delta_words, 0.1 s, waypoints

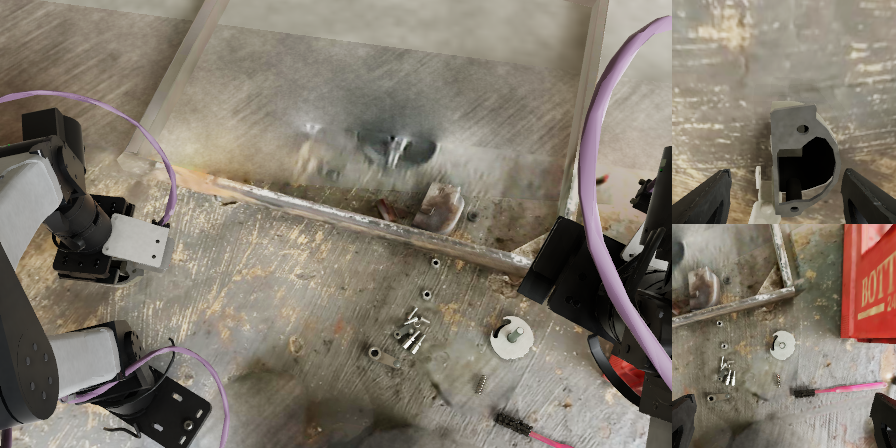R 231 477 159, 22 88 42, 86 2 -50, 90. L -299 737 290, -1 100 2, -11 2 -99, 56. Camera 796, 0 91 42, 100 0 0

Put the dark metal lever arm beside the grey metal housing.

R right 0 open 1 L right 48 up 25 near 6 tipnear 2 close 1
